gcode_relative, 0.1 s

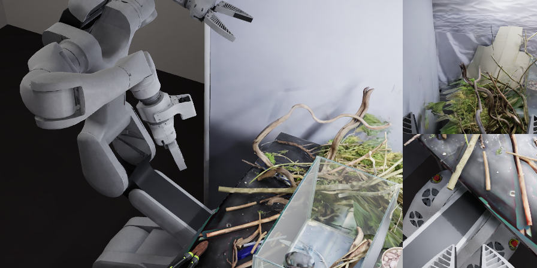R 21 -64 180, 24 17 -96, 65 -76 2, 25. L 18 333 408, 93 0 -36, 0 -100 0, 119. Base. Camera 653 -1168 1311, -35 69 -63, 89 46 0

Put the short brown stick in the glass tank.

T1 G91 G1 X0.0 Y0.0 Z0.0 A0.0 B0.0 C0.0 S26.3
M100 (base) 5.0 0.6 0.0
